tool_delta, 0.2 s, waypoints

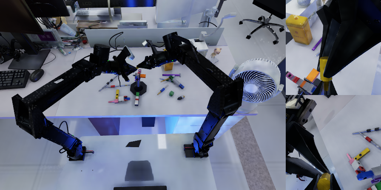R -22 561 529, -89 45 5, 35 62 70, 13. L -47 573 520, 80 48 36, 43 -3 -90, 6. Camera 835, -1 84 54, 100 1 0

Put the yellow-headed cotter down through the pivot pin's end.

R500499500500500500487 L501502500500500500515
